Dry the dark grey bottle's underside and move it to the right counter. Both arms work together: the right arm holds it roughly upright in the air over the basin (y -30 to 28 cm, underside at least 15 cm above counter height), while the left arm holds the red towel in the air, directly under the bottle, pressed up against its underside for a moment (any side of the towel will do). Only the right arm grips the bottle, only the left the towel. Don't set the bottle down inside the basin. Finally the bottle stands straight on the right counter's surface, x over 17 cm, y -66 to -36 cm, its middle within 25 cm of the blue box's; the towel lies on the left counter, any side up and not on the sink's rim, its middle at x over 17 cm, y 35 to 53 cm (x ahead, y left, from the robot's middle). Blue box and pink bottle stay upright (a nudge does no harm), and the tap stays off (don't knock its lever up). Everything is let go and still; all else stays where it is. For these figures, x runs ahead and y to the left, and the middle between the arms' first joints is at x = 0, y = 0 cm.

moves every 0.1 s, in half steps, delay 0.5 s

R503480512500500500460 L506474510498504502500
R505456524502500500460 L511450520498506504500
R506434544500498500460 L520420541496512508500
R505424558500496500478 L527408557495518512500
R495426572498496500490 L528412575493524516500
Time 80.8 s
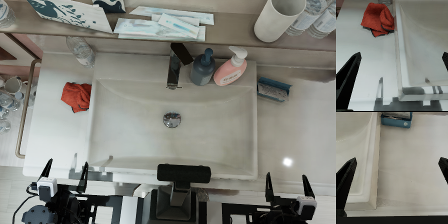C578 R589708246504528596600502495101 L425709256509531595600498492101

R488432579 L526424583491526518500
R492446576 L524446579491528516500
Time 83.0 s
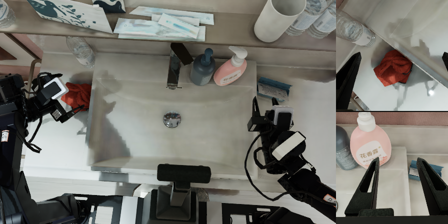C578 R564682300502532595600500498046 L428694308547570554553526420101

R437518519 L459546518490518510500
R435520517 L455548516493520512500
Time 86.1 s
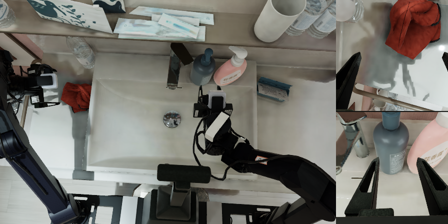C578 R530692310499534594600501501046 L406721317544587522508521403101

R500508542 L508538506492514490500
R502506532 L512530505498508496500
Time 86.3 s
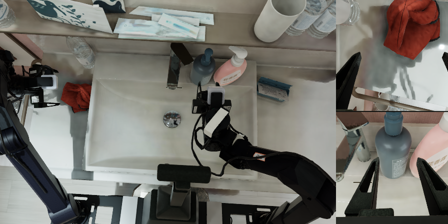C578 R529692315499534594600502501046 L405725317548586517502518402101

R501504530 L514526503500506498500
R503502528 L514528503500506498500
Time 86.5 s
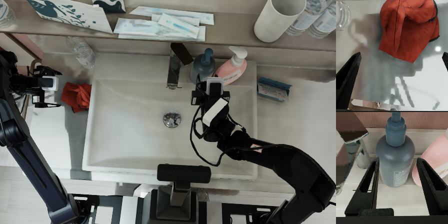C578 R529693322499534594600502501046 L405731317554584509494514401101

R503504518 L510518500
R503502514 L510518500
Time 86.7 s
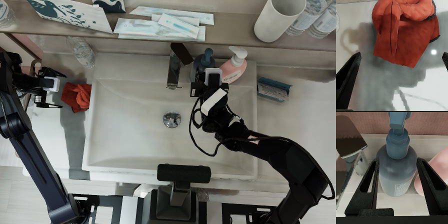C578 R529694327499534594600502500046 L406737317557582502490509401101

R503504514 L510516500500504500500
R503502516 L512518499
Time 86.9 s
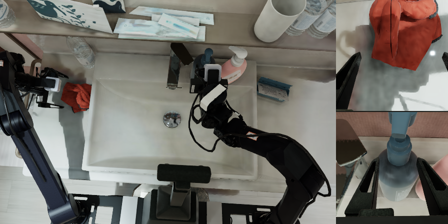C578 R528694330499534594600502500046 L407738318557582502488510401101

R503504516 L512518499
R503504516 L510518498498504498500
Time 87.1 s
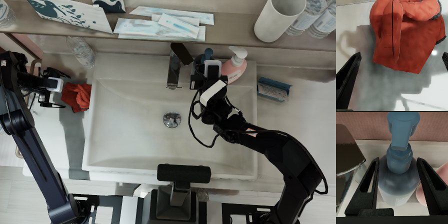C578 R528694331500534594600502500046 L407740318558582501487510401101

R503504516 L510516498
R502504510 L508512500
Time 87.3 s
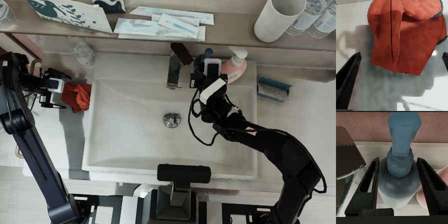C578 R528694333499534594600502500046 L408741318558582501486510402101

R502502506 L506506500
R502502502 L504502500
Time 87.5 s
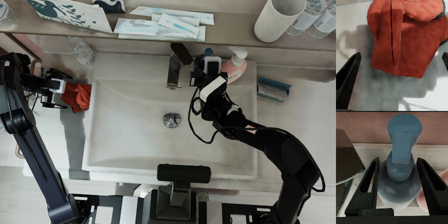C578 R528694334499534594600502500046 L408743318557582501485511402101

R502502502 L504502500
R504504502 L504502500
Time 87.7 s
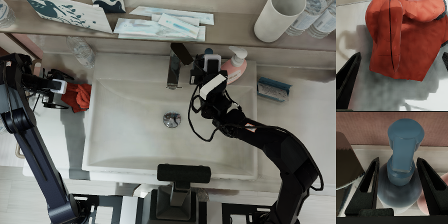C578 R528694335499534594600502500046 L409744318558581499485510402101

R504504502 L504502500
R502502500 L504502500
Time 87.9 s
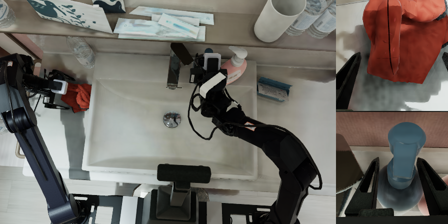C578 R528694336500534594600502500046 L409745318558581499484510402101

hold
hold
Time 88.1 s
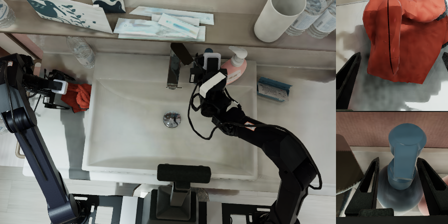C578 R528694336500534594600502500046 L409745318558581499484510402101

hold
hold
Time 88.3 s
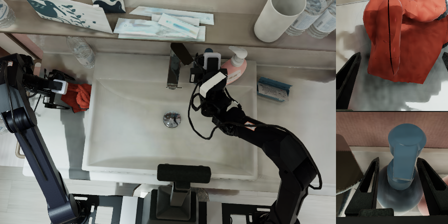C578 R528694336499534594600501500046 L409745318558581499484510402101

R500500500500500500460 L500500500500500500460
R500500500500500500460 L500500500500500500460
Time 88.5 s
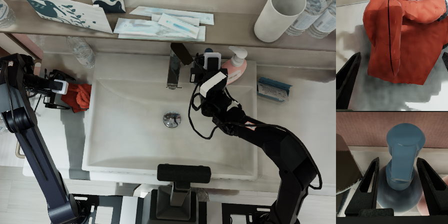C578 R529694336500534594600501500045 L409745318558581499484510402101

R500500500500500500470 L500500500500500500460
R500500500500500500472 L500500500500500500460
R500500500500500500472 L500500500500500500460
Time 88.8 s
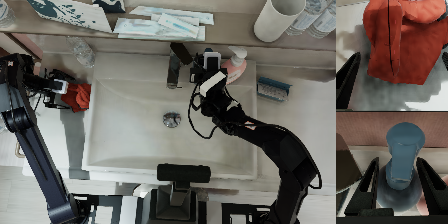C578 R529694336500534594600501500045 L409745318558581499484510402101

R500500500500500500472 L502500500500500500460
L502500500500500500460
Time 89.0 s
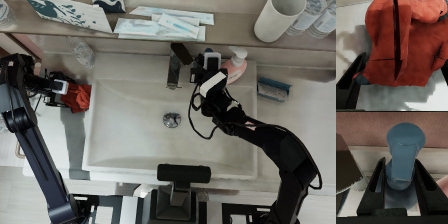C578 R529694336500534594600501500029 L409745318558581499484510402068

L502500500500500500460
hold
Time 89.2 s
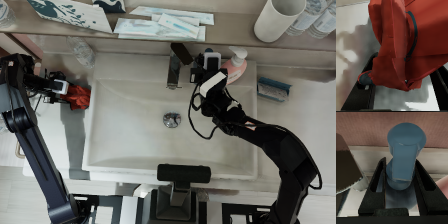C578 R529694336500534594600501500029 L409745318558582499484510402052

hold
hold
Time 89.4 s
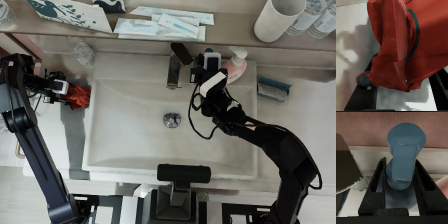C578 R529694336500534594600501500029 L409745318558582499484510402052

hold
hold
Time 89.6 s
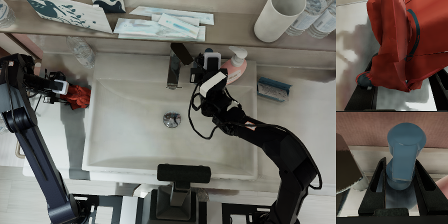C578 R529694336500534594600501500029 L409745318558582499484510402051

hold
hold
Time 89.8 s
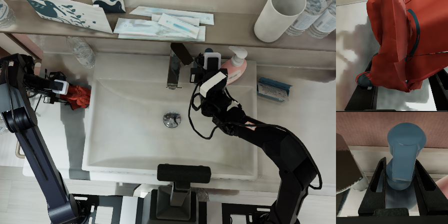C578 R529694336500534594600501500029 L409745318558582499484510402050

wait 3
R500492500 L496476496504492498490
R500484500 L492452492506484498490
R502482492 L491428488508478498490
R501484484 L489422486510476498490
R501482478 L489422484508474498490
R500478462 L495424482508472500490
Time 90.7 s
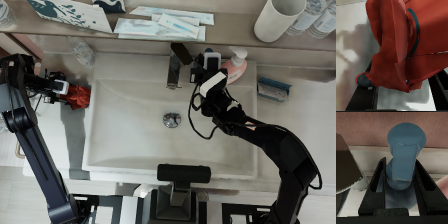C578 R529694336500534594600500500029 L409745318558582500485511402050

R502482448 L501424482512472499490
R500480454 L503438484510478500490
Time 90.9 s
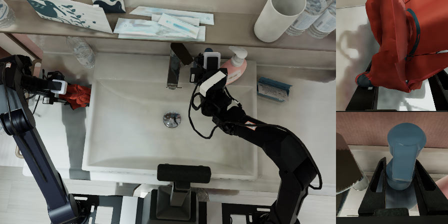C578 R529694336499535594600500501029 L410740317559581504490512401050

R502480454 L525456479506484490490
R502476450 L547466476505488480490
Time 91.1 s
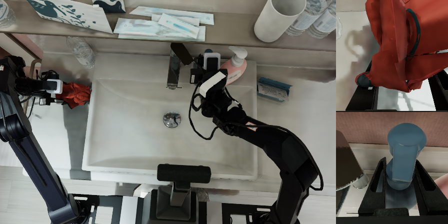C578 R529694334499536593600499501029 L409731315559580512501514401050

R500474454 L547476474503492480490
R500460464504496506490 L553482477503494482490
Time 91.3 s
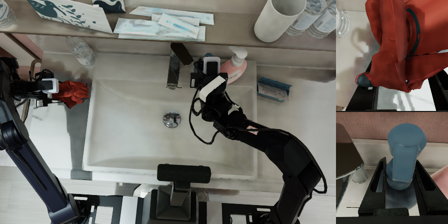C578 R529694329500537593600498501029 L410724314558579521511518402050

R503444470506492508490 L563490479503494480490
R502436468508490510490 L573494475503496478490
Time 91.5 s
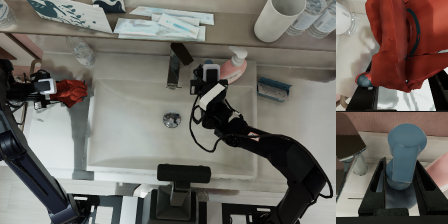C578 R529694325500537593600497501029 L412718313559577527518520404050

R503448478508494510490 L545496482501498486490
R501448482506492508490 L545500482501500488490
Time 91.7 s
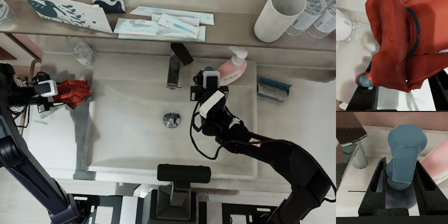C578 R528695320500538592600496502029 L417716310564572529523518404050

R501442480504488506490 L557502483503498484490
R499430476506486508490 L573502477503500482490
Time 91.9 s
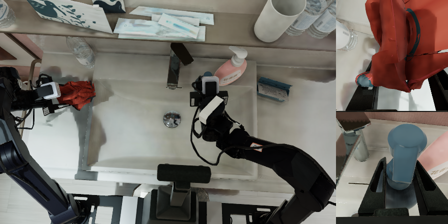C578 R528694318498539592600495504029 L421715309566568531526517405050

R501436488508494510490 L545502482503500488490
R503438488508494510490 L545506484504506492490
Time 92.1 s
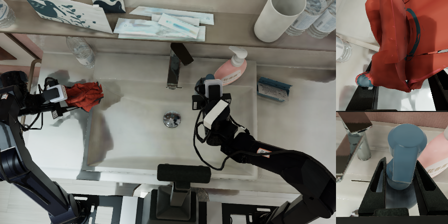C578 R529690314494538592600497507029 L429715306572562532529515405049

R501440482506490508490 L557512485500506492490
R501430476506488510490 L571514481500510490490
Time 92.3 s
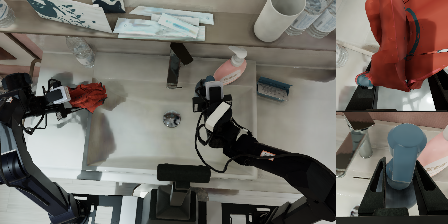C578 R528689312491540591599495512029 L434715305574558533531514406049

R501438488509492512490 L543508486502508494490
R501438488508492510490 L543512488502506494490
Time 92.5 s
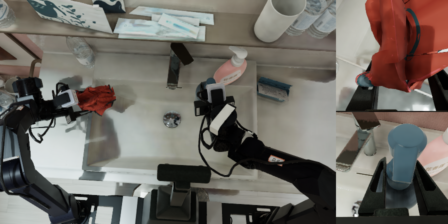C578 R528684310487539591599496516029 L440715303577554533532513406049

R499440482506490508490 L556518489502506492490
R499430476506486510490 L571522483500510490490
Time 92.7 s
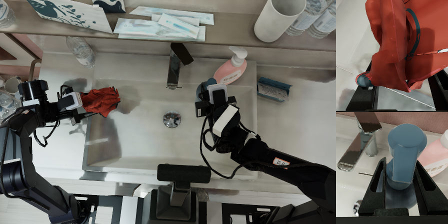C578 R528683308484540590598495520029 L445716302580551532531510406049

R501438486507492512490 L543516488500506494490
R497442488506494510490 L543516488502506496490
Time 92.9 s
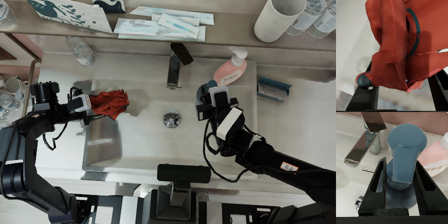C578 R528679306480539590597497523029 L451718300582549529528509404049

R489446484506490508490 L556518489500506492490
R485442479506486510490 L571520483500510490490
